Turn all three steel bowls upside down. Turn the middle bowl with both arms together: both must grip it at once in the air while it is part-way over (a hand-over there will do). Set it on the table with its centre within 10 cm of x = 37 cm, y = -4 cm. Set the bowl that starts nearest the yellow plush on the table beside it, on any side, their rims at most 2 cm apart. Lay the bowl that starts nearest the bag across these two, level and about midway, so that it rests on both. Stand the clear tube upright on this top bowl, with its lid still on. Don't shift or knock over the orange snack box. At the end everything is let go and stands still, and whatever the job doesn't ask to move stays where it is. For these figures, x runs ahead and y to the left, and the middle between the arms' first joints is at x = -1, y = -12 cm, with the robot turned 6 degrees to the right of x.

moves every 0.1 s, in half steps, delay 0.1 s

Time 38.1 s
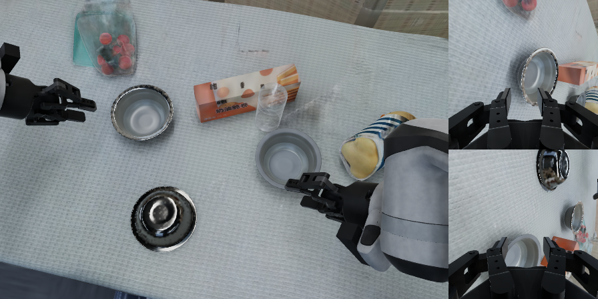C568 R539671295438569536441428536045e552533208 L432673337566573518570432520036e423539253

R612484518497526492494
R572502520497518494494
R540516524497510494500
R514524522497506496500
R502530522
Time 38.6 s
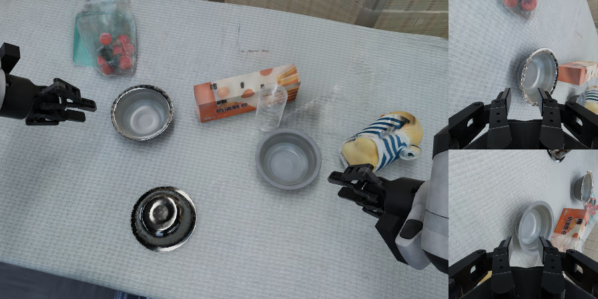C568 R555669298446572544444430545036e555533206 L432673337566573518570432520036e423539253

R501530518
R502528514
R506522513
R508516511
R508514511
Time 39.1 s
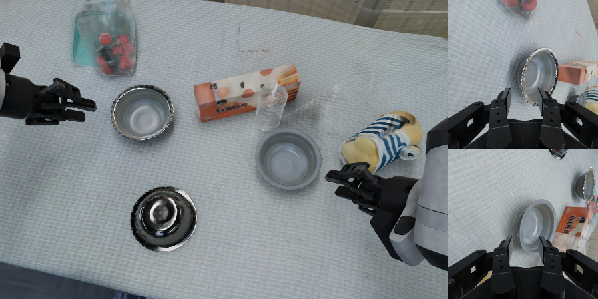C568 R554671299446572544445431547036e555534209 L432673337566573518570432520036e423539253

R508512511
R508512509
R508512509
R508514509
R508514509
R508514509
R508514509
R508514509
R506512509
R503510508
R501506504
hold
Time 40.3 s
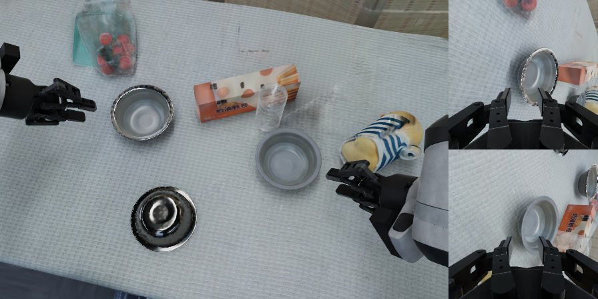C568 R555673300447573543445432547036e555535211 L432673337566573518570432520036e423539253

hold
hold
hold
R498502502
R495508505
R486518511
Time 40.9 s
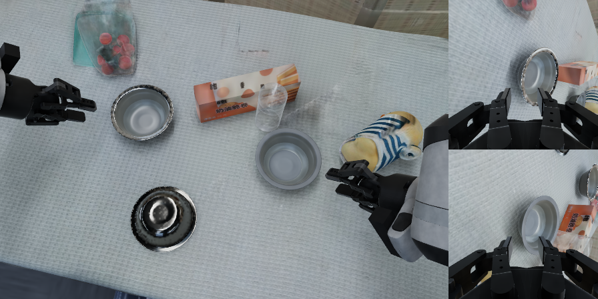C568 R555673300447573544444431547036e555535212 L432673337566573518570432520036e423539253

R478530516
R471542523
R466552528
R468552530
R470550529
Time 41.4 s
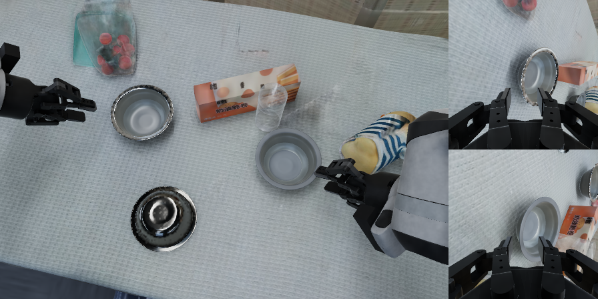C568 R549679304447572544444431546036e554538217 L432673337566573518570432520036e423539253

R480540526
R487530520
R494518515
R498508512
R501502508
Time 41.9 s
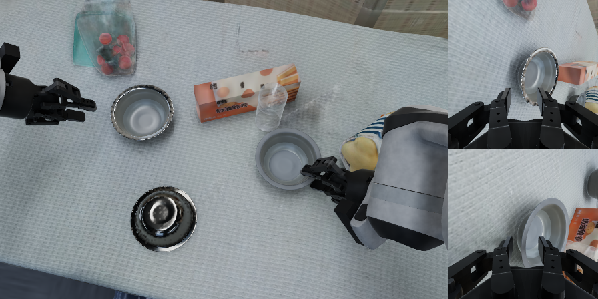C568 R546685307447573543444432547036e552542224 L432673337566573518570432520036e423539253

R501498506
R503496504
R503496504
R501496504
R501498504
R500498502
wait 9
R502498500500500500464
R502498500500500500464
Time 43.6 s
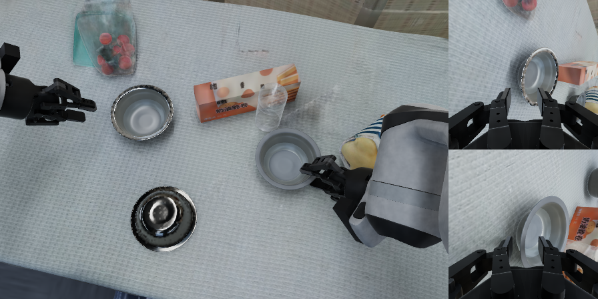C568 R546685307447573544444432547035e552542224 L432673337566573518570432520036e423539253

R502498500500500500465
R502498500500500500481
R502498500500500500493
R502498500500500500493
R502498500500500500493
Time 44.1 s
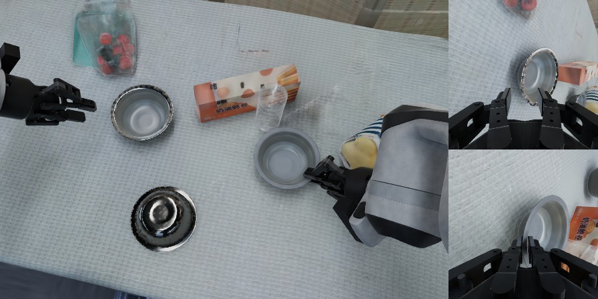C568 R546685307448573544444432547008e552542224 L432673337566573518570432520036e423539253

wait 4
R504492497
R503484495
R509462490
R514442486
R512418478504492499493
R509402468510488498493
R495404460526474496493
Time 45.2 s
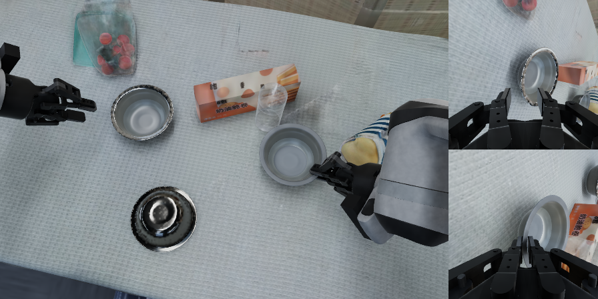C568 R549681308448573544442432544008e553540221 L432673337566573518570432520036e423539253

R482412454537462492493
R467430451555446487493
R459446450564436485493
R456454455572430484493
R457458459576430483493
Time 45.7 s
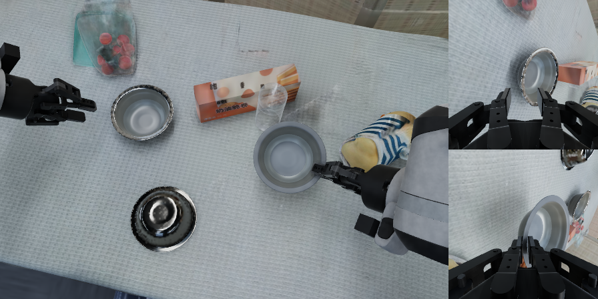C568 R545669304441565548426433499008e553535211 L432673337566573518570432520036e423539253

R456458465578430483493
R454456467579430485493
R454454469579430485493
R454456467578430483493
R455460463578428481493
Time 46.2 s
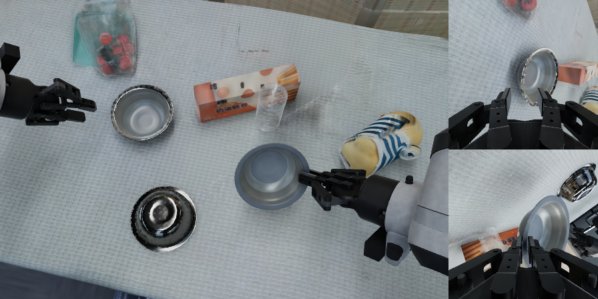C568 R537664300428552547431457442008e555534210 L432673337566573518570432520036e423539253

R457466461578428481493
R457470461581432484493
R457476463585438486493
R457484463590444491493
R457494461592448495493
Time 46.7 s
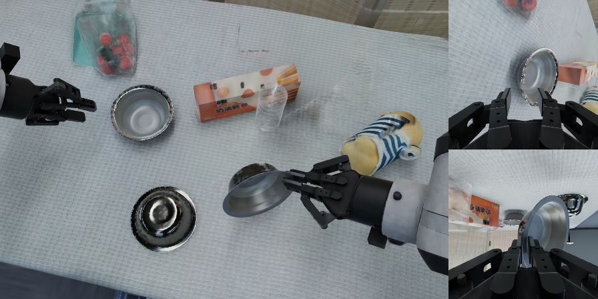C568 R529659297417540539460508409008e556535211 L432673337566573518570432520036e423539253

R457502461593452499493
R457506463595456500493
R456506465596458502493
R455502471598458504493
R453500475598456504493
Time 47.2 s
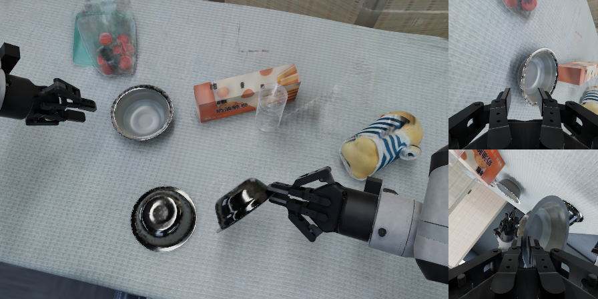C568 R521659290408521533490569428008e558539219 L432673337566573518570432520036e423539253

R455498475598454504493
R457500475594454504493
R459500474590456505493
R464508478576462505493
R468516479562468506493
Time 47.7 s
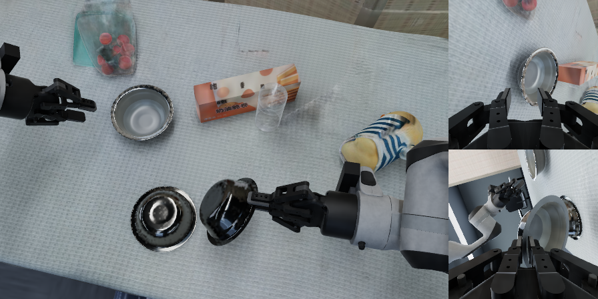C568 R512660287402509517506598481008e559546228 L432673337566573518570432520036e423539253

R475522482540476507493
R481524485524484508493
R487518486512488510493
R494512487506490509493
R496502487502492510493
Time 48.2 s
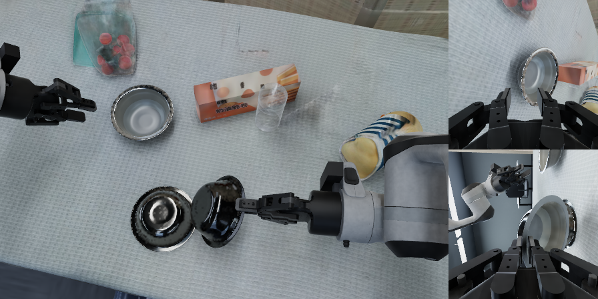C568 R509665286401508511508600499008e560550233 L432673337566573518570432520036e423539253

R498496488502492510493
R498490488500492510493
R498488486500492510493
R498488486499492508493
R500488486499492508493
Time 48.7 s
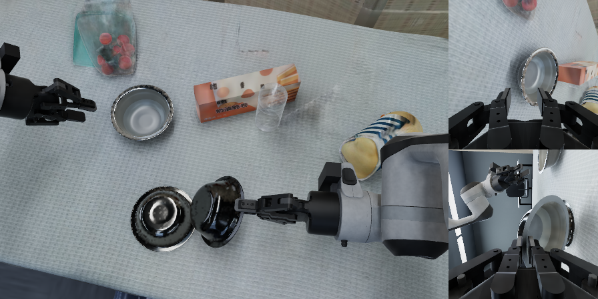C568 R509666287401507511507600499008e560552235 L432673337566573518570432520036e423539253

R500490486499494508493
R499490484499494508493
R499490484499494508493
R499490484499494508493
R499490484499494508493
R499490484499494508493
R500490486499494508493
R501494492499496506493
R502498498
hold
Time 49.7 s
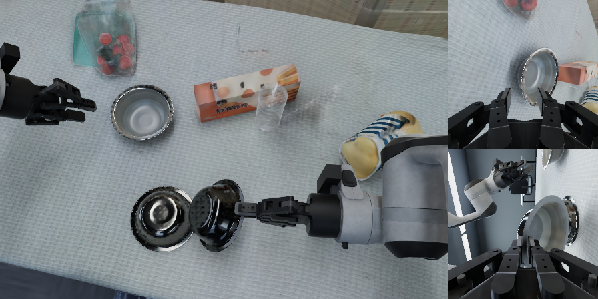C568 R509665285400504509504600499008e561552235 L432673337566573518570432520036e423539253

hold
hold
hold
hold
hold
hold
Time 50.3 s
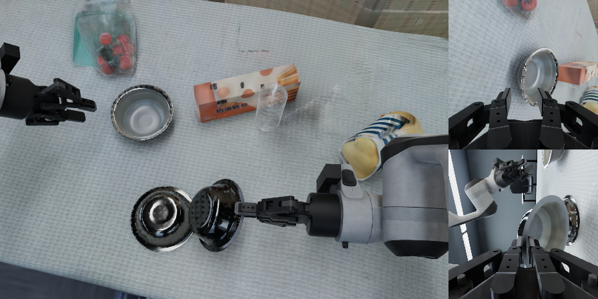C568 R509665285400504508504600499008e561552236 L432673337566573518570432520036e423539253

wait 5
R500500500
R502504500
R504508501
R506512501498500500493
R509516503
R509520503
R509520503496500501493
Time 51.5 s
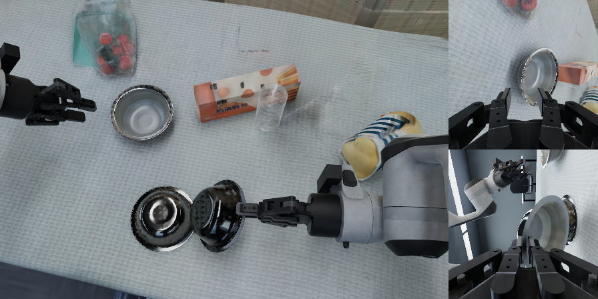C568 R509667285400504508504600499008e562554236 L432673337566573518570432520036e423539253

R507522503
R507522503
R504522501
R502520502
R502514502
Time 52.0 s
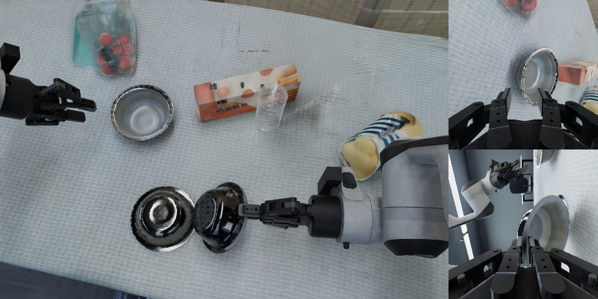C568 R510670285400504508503600497008e563556239 L432673337566573518570432520036e423539253

R500510502
R502506502
R502504500
R506504499503500495514
R510504498505500491500
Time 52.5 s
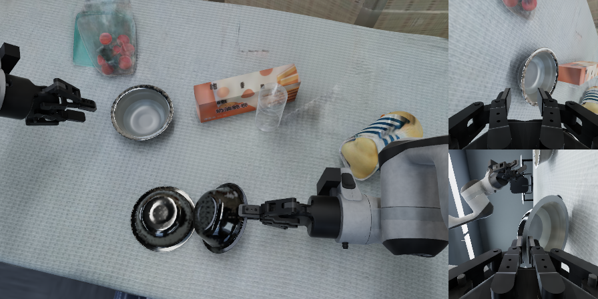C568 R510671285400503508503600496008e563558240 L432673337566573518570432520036e423539253

R514506500504500485521
R518506499505500479512
R520506499503500471521
R518502499503500467515
R513498496502500461528
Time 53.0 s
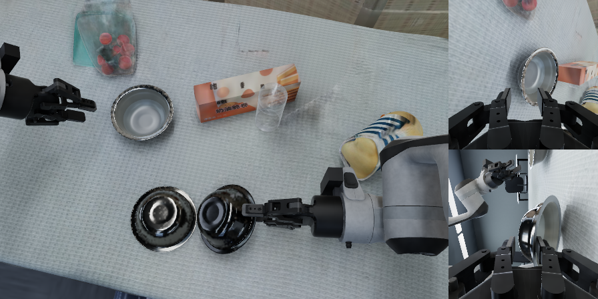C568 R512674285401509507509600498033e563557239 L432673337566573518570432520036e423539253

R507496493499502460520
R500498488497502456526
R495500485494502454516
R495506485494502452518
R498512486494502452507
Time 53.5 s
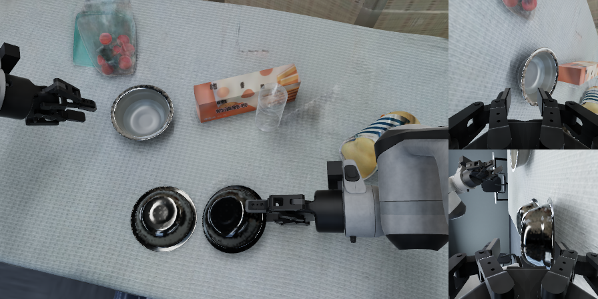C568 R514677287405531506531595499070e558550233 L432673337566573518570432520036e423539253

R502518486494504452506
R506524485494504452500
R511522484495504458500
R514518486496506462500
R522510484495506470500
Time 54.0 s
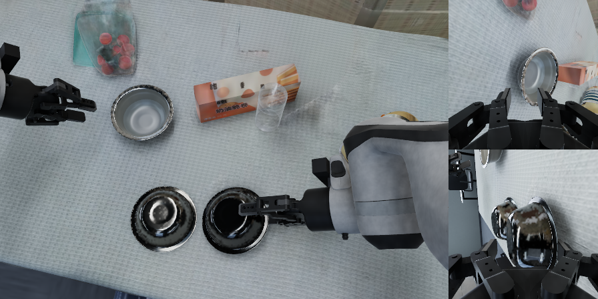C568 R514684286415552505552586498076e553546229 L432673337566573518570432520036e423539253

R530502485496506476500
R538486485497506484500
R546476486498506488500
R554456485498506490500
R558442484499506492500
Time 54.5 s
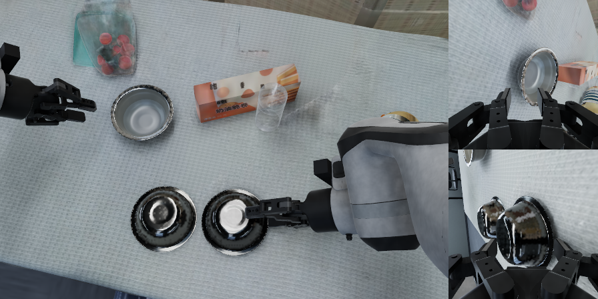C568 R519686286420559504559580497076e552545228 L432673337566573518570432520036e423539253

R564420483497506494500
R566404483498508498500
R564400483500508498500
R558402482500508498500
R541418479500508498500
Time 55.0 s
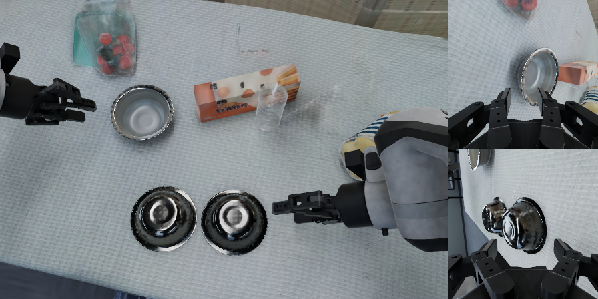C568 R532675286421562504561579497076e555540220 L432673337566573518570432520036e423539253

R527436479498506500500
R511456480498506500500
R501472482498506500500
R497480482498506498500
R495482485498506498500
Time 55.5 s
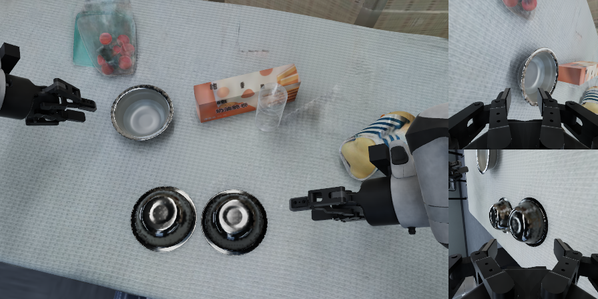C568 R536669285421561505561579497076e556536214 L432673337566573518570432520036e423539253

R496480487498506498500
R498480486
R498480488
R498480488
R498480488
R498480488
R498480488
R498480488
R498484490
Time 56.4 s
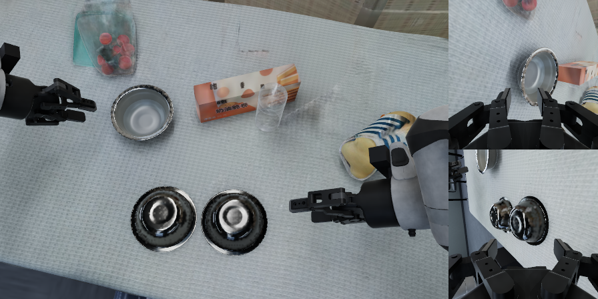C568 R536669284421561505561579496076e556536213 L432673337566573518570432520036e423539253

R497490494
R497496496
hold
R498504500
R500506502
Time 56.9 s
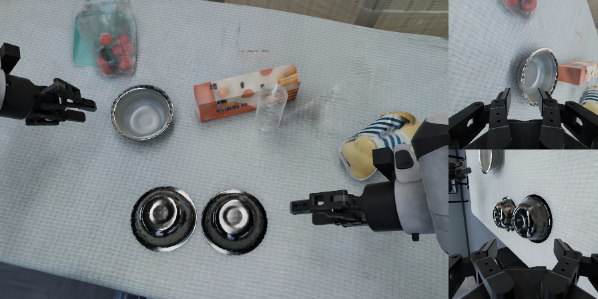C568 R536666283421561506561579495076e556535210 L432673337566573518570432520036e423539253

R500506502
R501506504
R501504504
R501504504
R501504504
R501504504
R501504504
R500504502
hold
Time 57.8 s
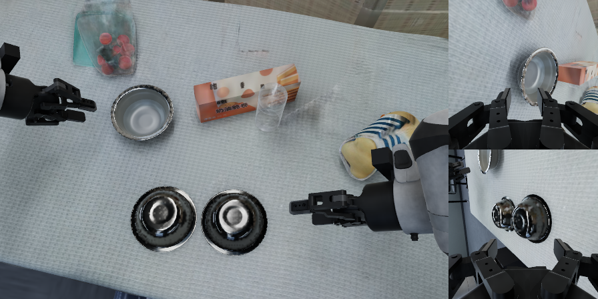C568 R535667283422562506562579495076e556534210 L432673337566573518570432520036e423539253

hold
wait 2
L504504501
L508508501
L519520503
L527532506
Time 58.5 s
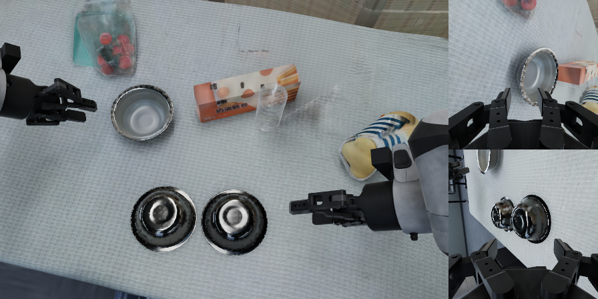C568 R536667283422562506562578495076e556534210 L433673337566573517570432519036e424539254

L536548510
L543562515
L544570519
L540572520
L528562522
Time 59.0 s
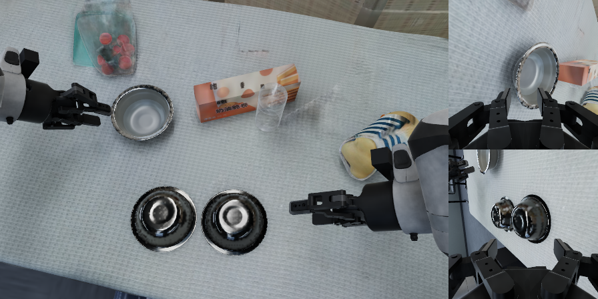C568 R536667283422562506562578495076e556534210 L441679337566573516570432521036e425541256

L518552525
L511540527506500501500
L506532525506500501500
L502528524506500501500
L502524522506500501500
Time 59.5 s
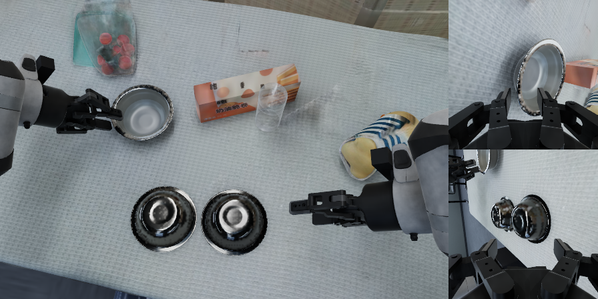C568 R536667283422562506562578495076e556534210 L443683337566573516570432521036e427543260

L501524520506500501500
L501524520506500501500
L501524520506500501500
L501524520506500501500
L501524520506500501500
L501522516
L500518512
L497510507
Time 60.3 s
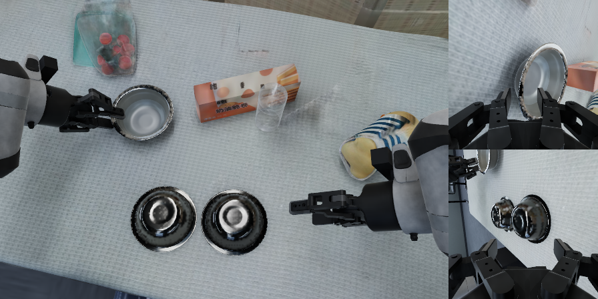C568 R536667283422562506562578495076e556534210 L444685339566573517571432520036e427545262

L497502505
L496496503
L496494503
L496494503
L496494503
L496494501
L498496500
L498496500
L498496498
L498496498
L498496498
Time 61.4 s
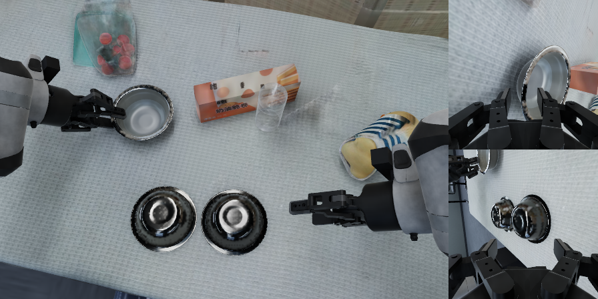C568 R536667283422562506562578495076e556534210 L444686340566573517571432519036e427546263

L498496498
L498496498
L498496498
L498496498
L500496498
L502496498
L502496498
L502496498
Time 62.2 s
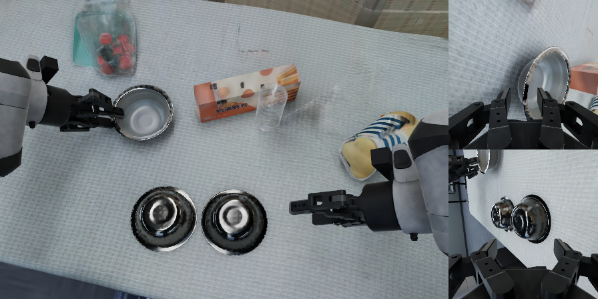C568 R536667283422562506562578495076e556534210 L443686340566573518571432519036e426546263

L502496498
L502496498
L502496498500500500464
L502496498500500500464
L500496498500500500464
L500496498500500500479
L500496498500500500493
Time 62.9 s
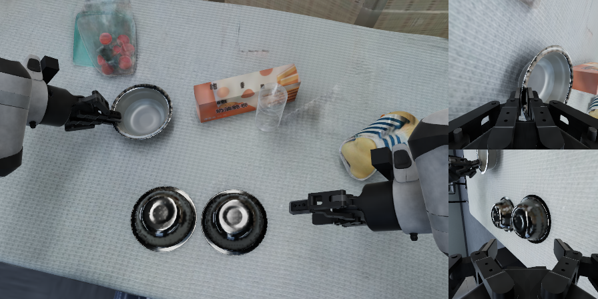C568 R536667283422562506562579495076e556534210 L444686340566573518571432519008e426546263

L500496498500500500493
L500496498500500500493
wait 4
L497488496
L493482495
L487460492
L478442490
L480424479489494496493
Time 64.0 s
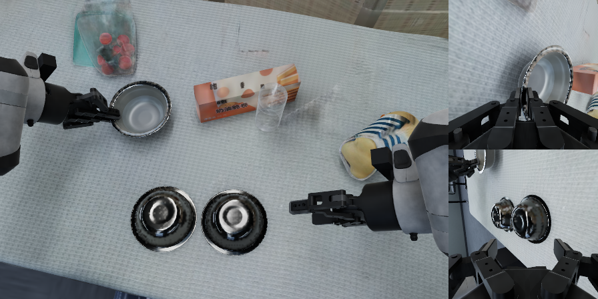C568 R535667283422562506562579495076e556534210 L443683341566573519571432519008e426544261

L484412468478490491493
L504416451459478483493
L520426440445470477493
L538442427428460470493
L549456419417454465493
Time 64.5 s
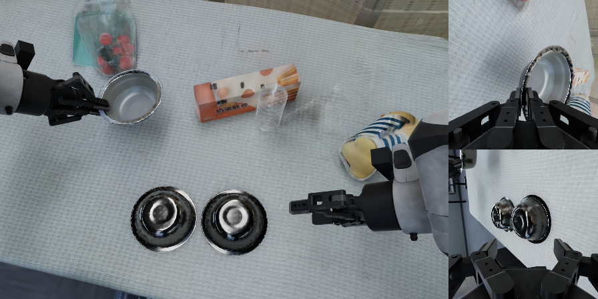C568 R535667283422562506562579495076e556534210 L443669337570570517560430539008e425538251

L555462416411450462493
L555464416407448463493
L555462418406446461493
L556460422406444461493
L556456426406444461493
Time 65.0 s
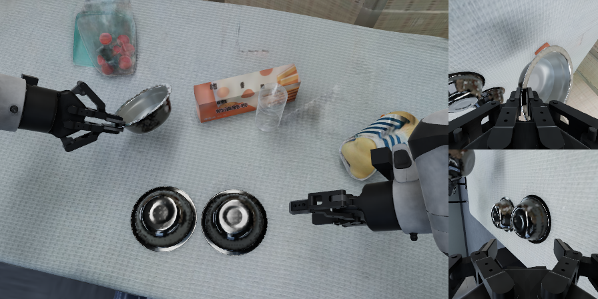C568 R535667283422562506562579495076e556534210 L454662323582557507524455586008e425535245

L559456429407444463493
L557458430403452466493
L559460431399458468493
L559464431394468471493
L562470435392474474493
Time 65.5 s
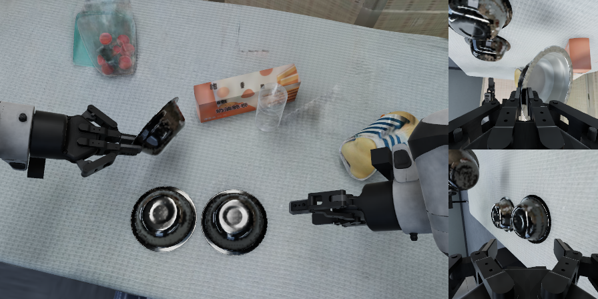C568 R535667283422562506562579495076e556534210 L464656310591541504490513599008e425533240

L564474436390478474493
L564476436388482474493
L564478436386482475493
L564482436386482473493
L563488439388484474493
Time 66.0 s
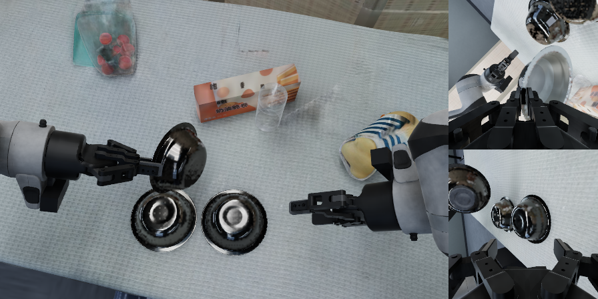C568 R535667283422562506562579495076e556535210 L476649297597523494485578560008e426533240

L561494441390484474493
L555508452405488477493
L548520461419490479493
L538532475443494485493
L530542487460496491493
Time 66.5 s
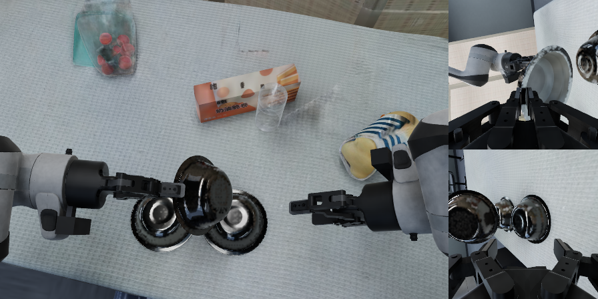C568 R535667283422562506562579495076e556535210 L485648288600508495493599514008e427533242

L522540496474500492493
L517534503481502495493
L511524506487502494493
L510518511489502496493
L508514511491502495493
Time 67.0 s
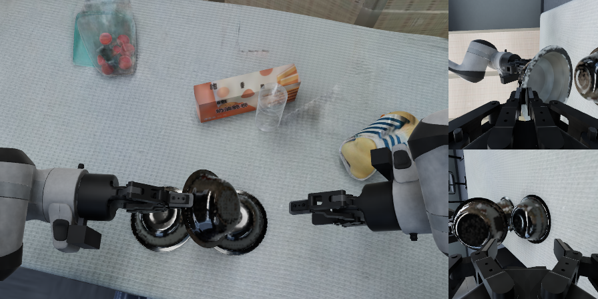C568 R535667283422562506562579495076e556535210 L487652285600505497495600504008e427536247

L508512511491502495493
L508512511491502495493
L508512511491504497493
L508512509491504497493
L508512509491504497493
L510512509491504497493
L510512509491504497493
L510512509491504497493
L508512509491504497493
L508512509491504497493
L507512507491502497493
L505512507493502497493
L505510505493502495493
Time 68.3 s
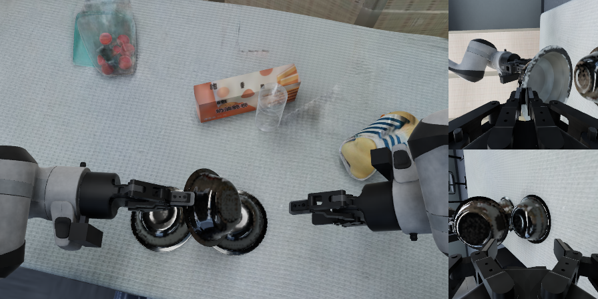C568 R535667283422562506562579495076e556535210 L488653286600505496495600503008e428536248

L505508505493502497493
L505508507493502497493
L505508507493502497493
L505508507493502497493
L505508505493502497493
L505508505493502497493
L505508505493502497493
L505508505493502497493
L505508505493502497493
L503508506493502497493
L501508506
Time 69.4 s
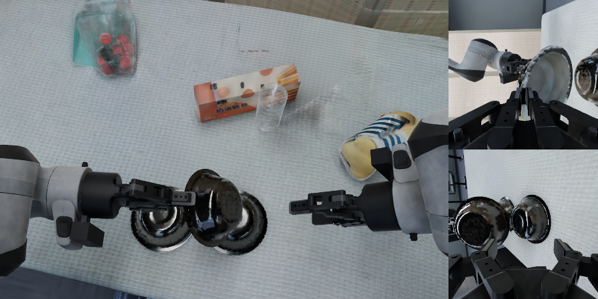C568 R535667283422562506562579495076e556535210 L488653286600504495496600501008e428537250

L501506504
hold
hold
L498496500
L498496500
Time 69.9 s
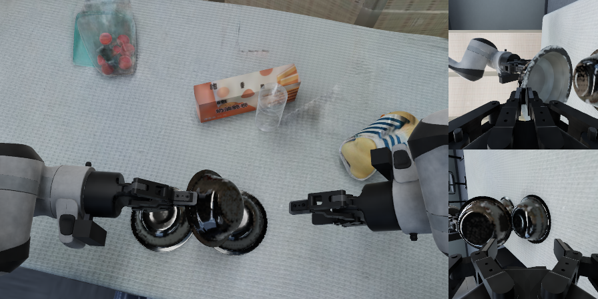C568 R535667283422562506562579495076e556535210 L489654287600503495497600500008e428539253

L498496500
L498500500502498500493
L498502500504498501493
L498510498506498501493
L497516496510500500493
L497524496512500500493
L497530496512500500493
L497530496508500501493
L500528498506500501493
L500520500506500501493
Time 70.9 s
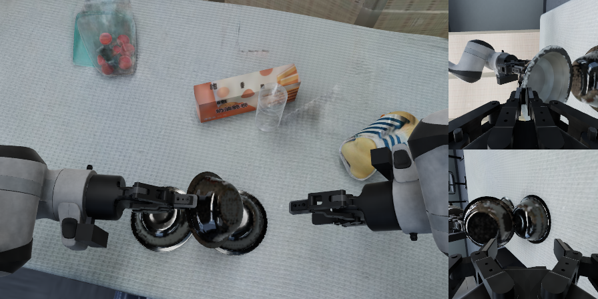C568 R535667283422562506562579495076e556535210 L488657286600503495497600502008e428540255

L500514500506500501493
L498508500506498501493
L498508500506498501493
L494508499505498503514
L490508500501498508500
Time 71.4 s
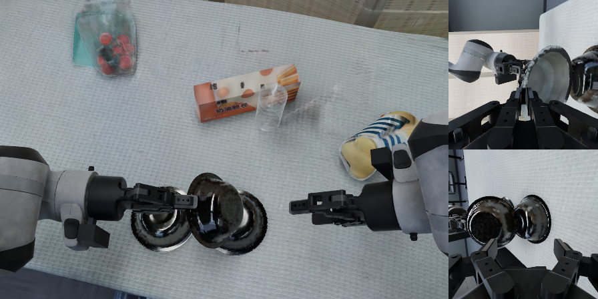C568 R535667283422562506562579495076e556535210 L489659286600503495497600502008e429542257

R500500502 L484508499500498514520
R500500502498502502500 L478510500497498519512
R500502510491512508500 L475508498496500525520
R499502516486522514500 L475502496499500531515
R497504529474542525500 L479498493502502536528
